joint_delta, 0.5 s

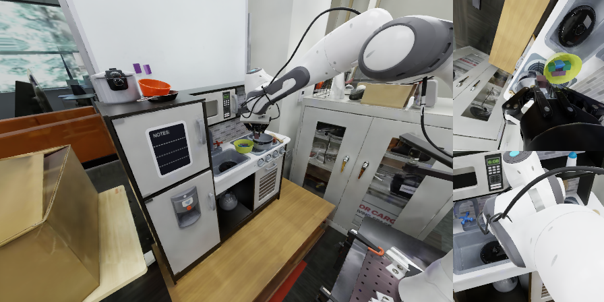R joints -21 39 10 -81 -26 127 61, 739 -220 116, 12 -27 -95, 88 48 -2, 24. Camera 204 456 479, 67 -56 -48, -66 -75 -5

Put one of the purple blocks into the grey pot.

R487581474632519444513476
